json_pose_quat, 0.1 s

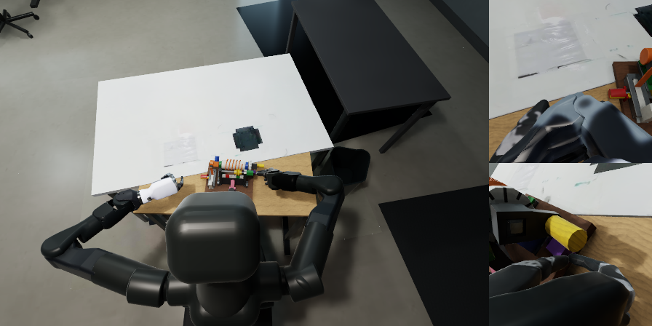R 505 -136 29, 40 78 -49, 52 -63 -58, 0, tips -22 113 160, -22 136 176, -27 98 112, -46 102 113, -63 103 107. L 430 237 156, 71 -11 -70, -12 -99 3, 48, tips 47 102 159, 50 172 163, 42 111 103, 62 113 95, 77 117 89. Camera -27 -37 1125, 47 -3 -88, -4 -100 2
{"right": {"position": [0.505, -0.136, 0.029], "rotation": [0.400, -0.847, -0.158, -0.311], "gripper": 0.000, "thumb": [-0.022, 0.113, 0.160], "index": [-0.022, 0.136, 0.176], "middle": [-0.027, 0.098, 0.112], "ring": [-0.046, 0.102, 0.113], "little": [-0.063, 0.103, 0.107]}, "left": {"position": [0.430, 0.237, 0.156], "rotation": [0.037, 0.920, -0.052, 0.386], "gripper": 0.048, "thumb": [0.047, 0.102, 0.159], "index": [0.050, 0.172, 0.163], "middle": [0.042, 0.111, 0.103], "ring": [0.062, 0.113, 0.095], "little": [0.077, 0.117, 0.089]}}

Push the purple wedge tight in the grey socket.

{"right": {"position": [0.506, -0.134, 0.029], "rotation": [0.402, -0.847, -0.158, -0.310]}, "left": {"rotation": [0.038, 0.921, -0.051, 0.385], "gripper": 0.052, "middle": [0.042, 0.111, 0.102]}}
